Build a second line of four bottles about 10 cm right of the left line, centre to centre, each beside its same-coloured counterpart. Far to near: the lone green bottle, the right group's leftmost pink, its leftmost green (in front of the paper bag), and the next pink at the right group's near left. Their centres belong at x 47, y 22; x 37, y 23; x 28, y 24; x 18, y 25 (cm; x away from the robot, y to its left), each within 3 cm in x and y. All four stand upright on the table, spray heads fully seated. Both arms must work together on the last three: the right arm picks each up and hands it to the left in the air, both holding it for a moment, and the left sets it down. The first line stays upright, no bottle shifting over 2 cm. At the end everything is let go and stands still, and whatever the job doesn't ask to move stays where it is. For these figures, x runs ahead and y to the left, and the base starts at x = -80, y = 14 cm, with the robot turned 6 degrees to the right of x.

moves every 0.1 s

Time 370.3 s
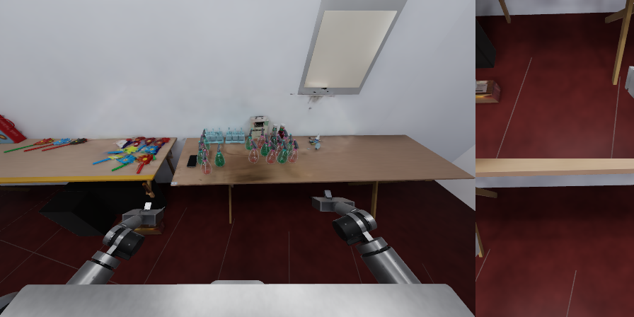C541 R602669365502566575600500498077e607636247 L386687361498567574600502500078e382638241 E500541

L505498499e500500499 B500500502
R501498502 L520498492499502502500e501501496
R501498502 L536491487499504503500e502501493
L547484481500504503500e503502491
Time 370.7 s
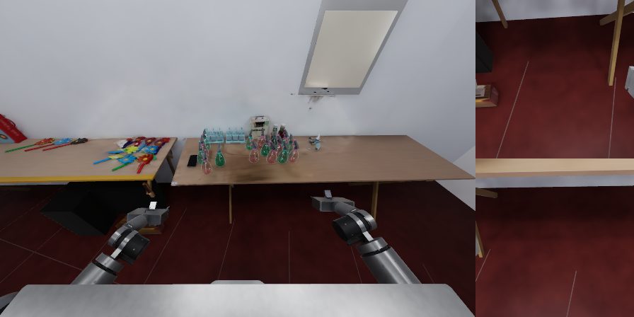C541 R602669365502566575600500498078e607636247 L397681359499565576600505497078e382638240 E500541

L552476477502503502500e503502489
L553470473504502501500e504502488
L548468471505501498500e504502487
L539468473505499496500e504501488
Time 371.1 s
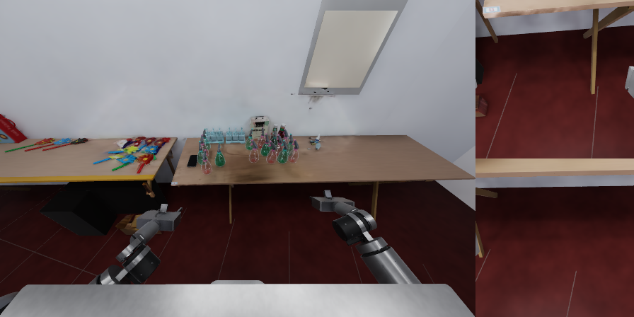C541 R602669365502566575600500498078e607636247 L417666348501559581600504496078e384639236 E500541

L526475477504498495500e504501490
L516485484502498497500e503500492
L506498492e502500497
L501503497
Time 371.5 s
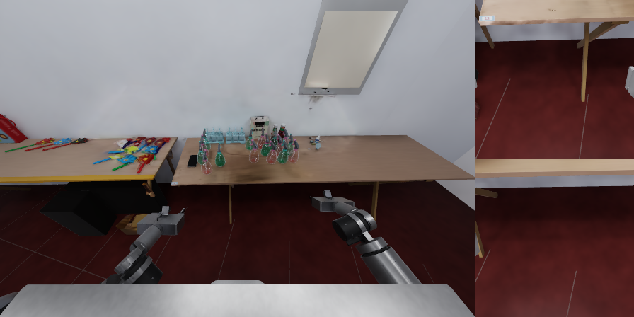C541 R602669365502566575600500498078e607636247 L423660344502556583600500498078e384639234 E500541

L501504498
L500504497
L500504497
L501504497
L501502498
hold
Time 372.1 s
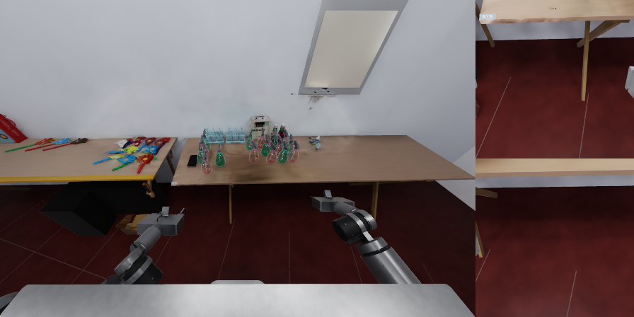C541 R602669365502566575600500498078e607636247 L423660343502557582600500498078e385639234 E500541

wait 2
R494500501e499500501
R477500503500497501500e496499504
R455499505500494502500e492499508
R436498505500492502500e488498512
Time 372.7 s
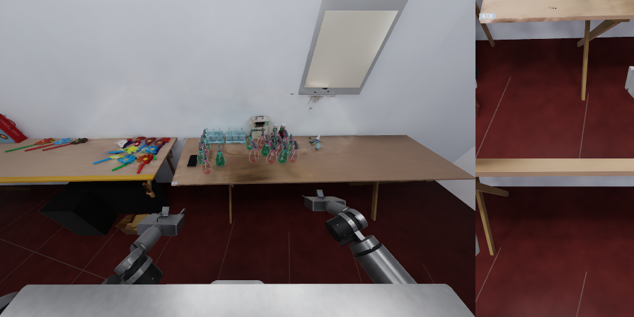C541 R588670366496566575600502503078e605635249 L423660343501557582600500498078e385639234 E500541

R420497503501490501500e485497515
R410495499502488501500e482496516
R404493493502487501500e480494517
R405491488503487501500e478493518
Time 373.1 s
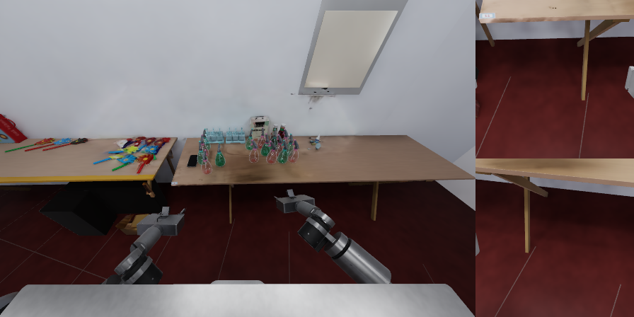C541 R549668365482564574598504521078e597633256 L423661343501557582600500498078e385639234 E500541

R408490483504487500500e478492517
R413491478504488499500e477492516
R422491476504488499500e478492514
R435491476504490500500e482492511
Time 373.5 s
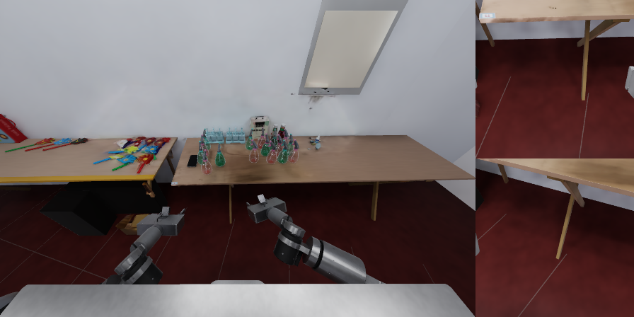C541 R514664355469561573593502538078e588630263 L423661343502557582600500498078e385639234 E500541

R449493478504492499500e485493508
R464495483503493499500e488495505
R480497490502496500500e494497503
R493499496e498499501
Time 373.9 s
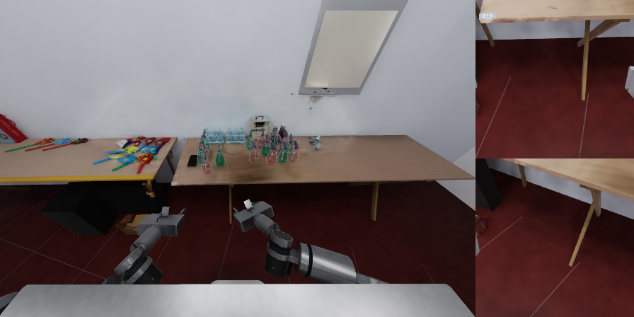C541 R500663349463558573589500545078e584628265 L423661343502557582600500498078e385639234 E500541

hold
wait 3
B505498500
B509497500
B514496501
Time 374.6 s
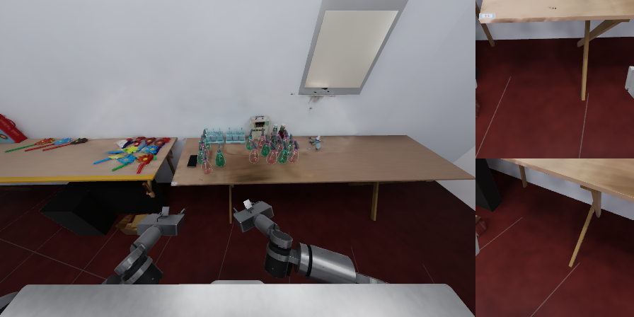C541 R500662350463558573589500545078e584628266 L423661343501557582600500498078e385639234 E500541

B518494501
B520494501
B520493501
B520494501
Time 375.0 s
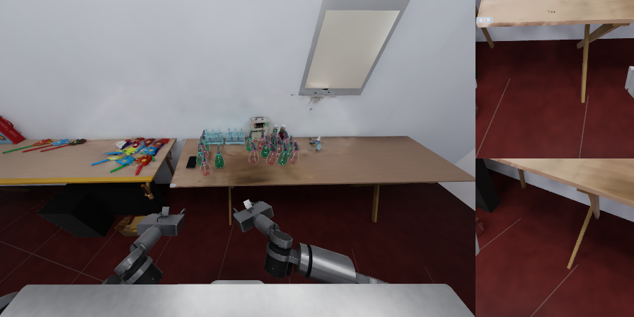C540 R503662350462558572589500546078e588628267 L426660343501557582600500499078e389639233 E500541

B520494501
B520494501
B520494501
B520493501
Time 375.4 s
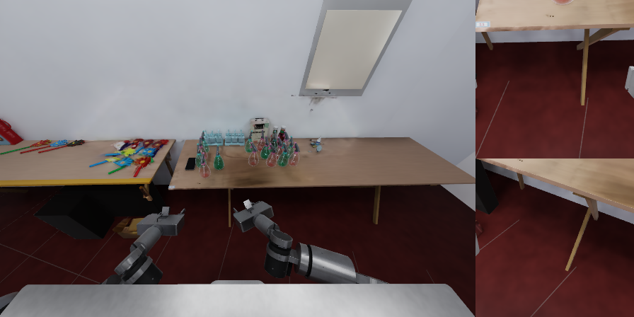C541 R505665348461558572588500548078e591631267 L428663340499557582600500501078e393642229 E500541

B520493501
B520493501
B520494501
B520494501
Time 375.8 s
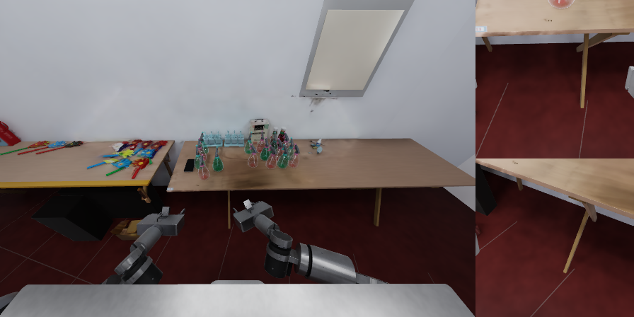C541 R503662349462558572588500547078e588628267 L426660342500557582600500500078e389639232 E500541

B520494501
B520494501
B520494501
B520494502
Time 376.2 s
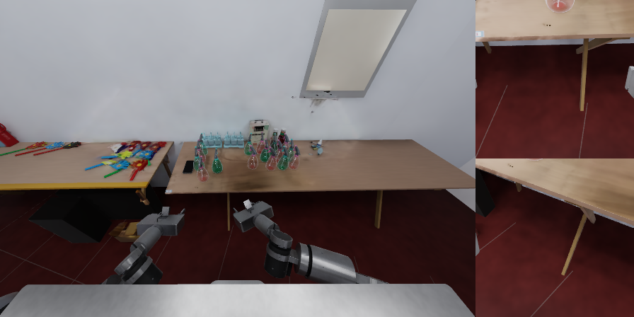C541 R503660352463558573589500546078e587626268 L426658345501557582600500499078e388637235 E500541

B519493502
B519493501
B519493501
B520494501
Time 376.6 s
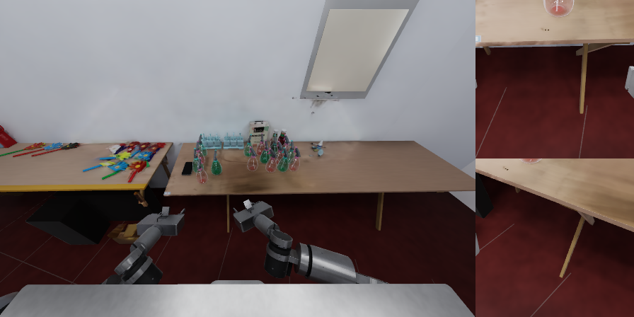C541 R509661348462558572588500547078e594627265 L432659340500557582600500500078e396638230 E500541

B520494501
B520494501
B520494501
B520494501
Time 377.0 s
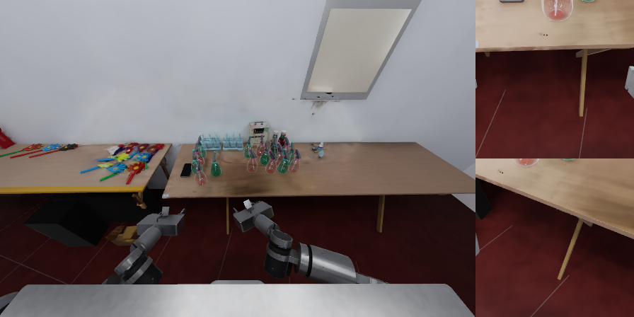C541 R503660351462558572589500546078e588626268 L426659344500557582600500499078e389637234 E500541

B520493501
B520493501
B520493502
B520494502
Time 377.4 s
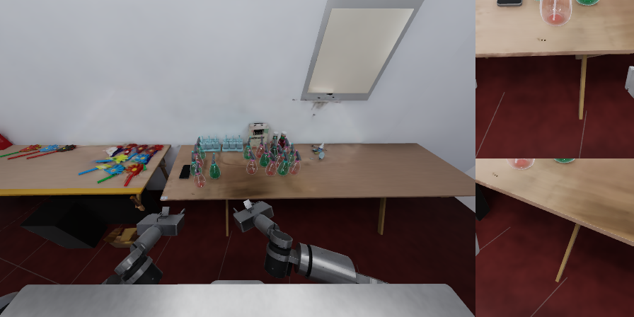C541 R504663351462558572589500546078e589629268 L427661344500557582600500499078e390640234 E500541

B520494501
B520494501
B520494501
B520494501
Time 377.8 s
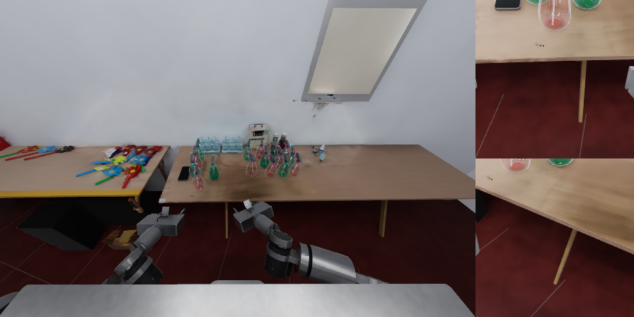C542 R507660348462558572589500546078e592626265 L430658342501557582600500499078e393637232 E500541

B520493501
B520493501
B520493501
B520494501
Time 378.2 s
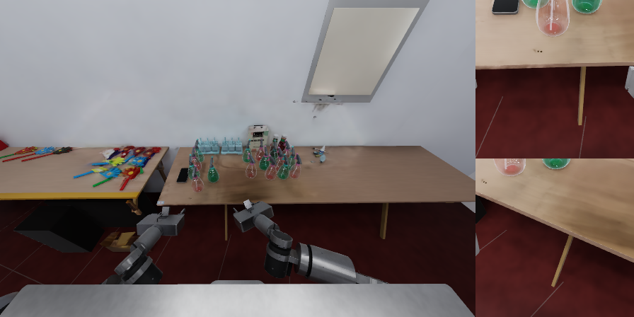C541 R504663350462558572589500546078e589628266 L428661343501557582600500499078e390639233 E500541

B520494501
B520494501
B520494501
B520493502
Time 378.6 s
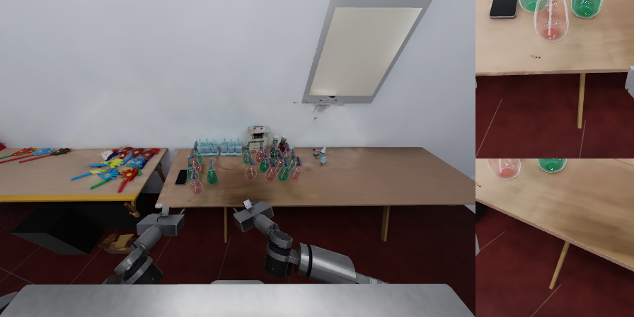C541 R509663350462558572588500547078e594629268 L432661343500557582600500500078e396640233 E500541

B520493502
B520493501
B520494501
B520494501
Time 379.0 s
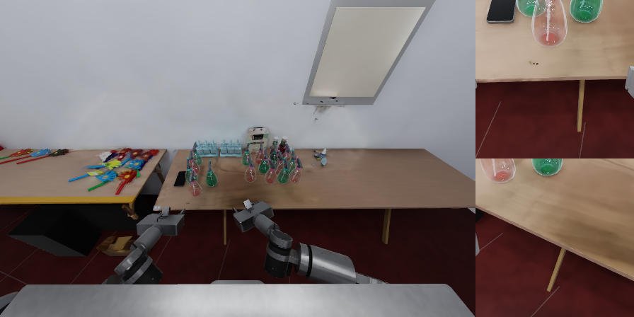C541 R505663349463558573589500546078e589629265 L428661342501557582600500498078e390640232 E500541

B519494501
B519494501
B519494501
B520494501
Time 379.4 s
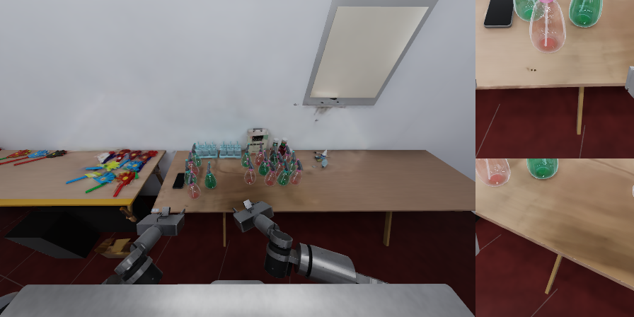C542 R504668347463558573589500546078e588634263 L427666340501557582600500499078e390645230 E500541

B520493501
B520493501
B520493501
B520494501
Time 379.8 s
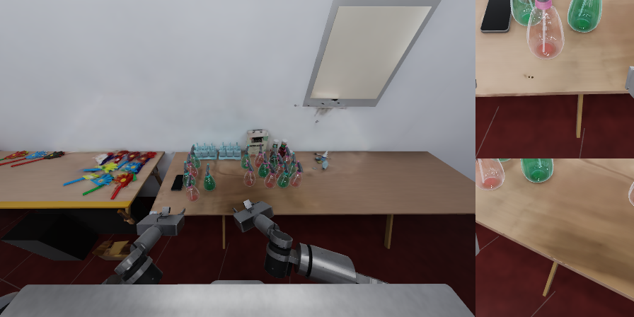C541 R504662355463558573589500546078e589627271 L427660348501557582600500499078e390638238 E500541

B520494502
B520494501
B520494501
B520493501
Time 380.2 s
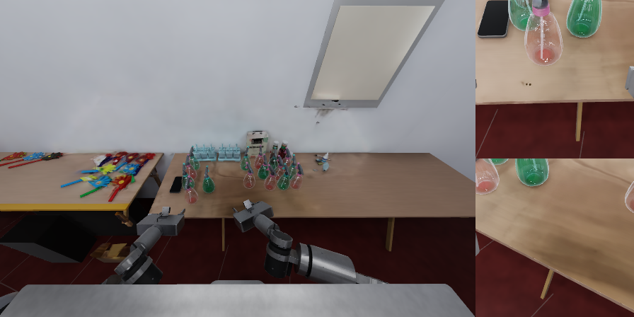C541 R502662349463558573589500545078e586628264 L425660343502557582600500498078e387639233 E500541

B520493501
B520493501
B520494501
B520494501
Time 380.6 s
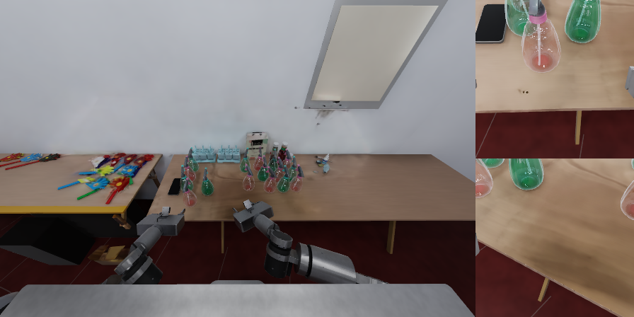C540 R505659356462558572589500546078e590625273 L428657349500557582600500499078e391636239 E500541

B520494502
B520494502
B520494501
B520493501
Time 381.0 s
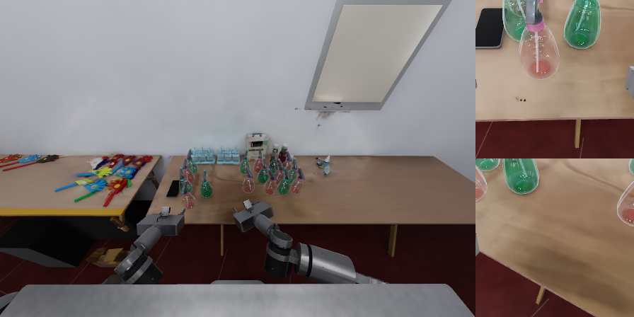C542 R506664348463558573589500546078e590630265 L429662342501557582600500499078e391641232 E500541

B519493501
B519493501
B519494501
B520494501
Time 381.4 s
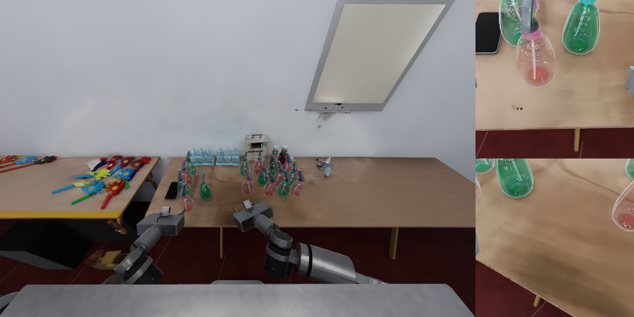C541 R504662351462558572589500546078e589628268 L427660344501557582600500499078e390639234 E500541

B520494501
B520494501
B520493501
B520493501
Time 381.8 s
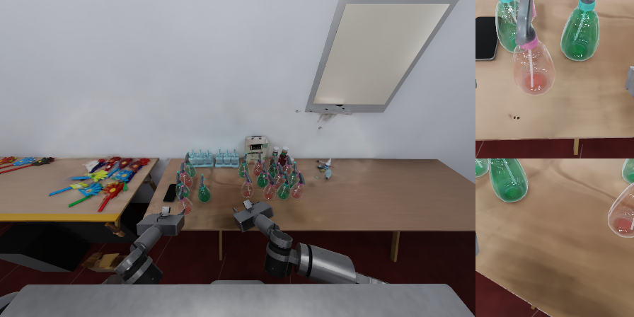C541 R507662347462558572589500546078e592628264 L431660340501557582600500499078e393639230 E500541

B520493502
B520494501
B520494501
B520494501
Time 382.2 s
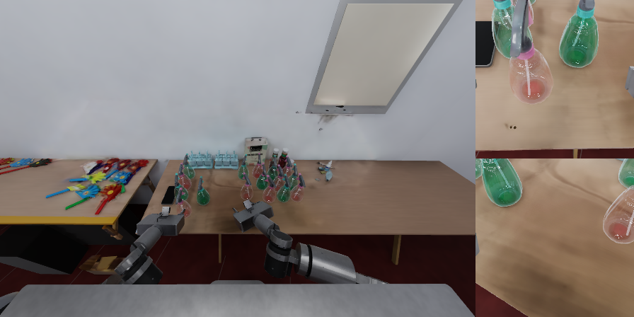C541 R508660348462558572589500546078e593626265 L431658341501557582600500499078e394637232 E500541

B520494501
B520493501
B520493501
B520493501
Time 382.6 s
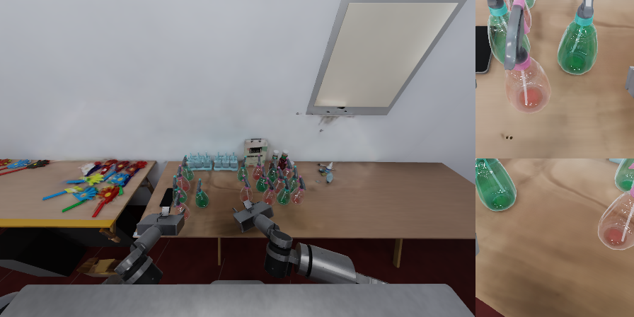C541 R506662351462558572589500546078e591628268 L430660344501557582600500499078e393639234 E500541

B520494502
B520494502
B520494501
B520494501
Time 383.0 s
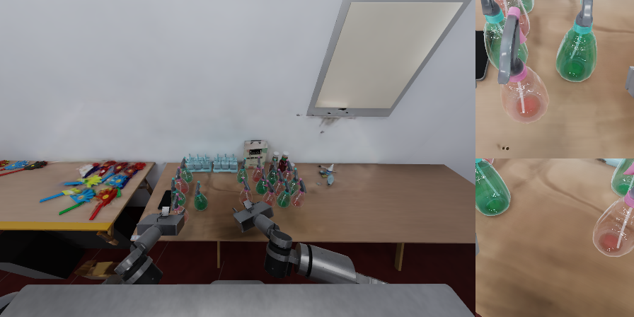C541 R508664352462558572589500546078e593630268 L431662345501557582600500499078e394641235 E500541

B520493501
B520493501
B520493501
B520494501
